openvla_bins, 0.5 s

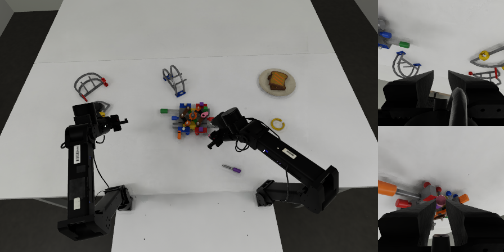R 98 44 916, -50 12 86, -71 51 -49, 15. L -293 -16 857, 14 -19 97, -97 15 17, 25. Camera 908, -2 -49 -87

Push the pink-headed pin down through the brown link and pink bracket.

121 113 127 79 137 178 0 128 128 128 128 128 128 75
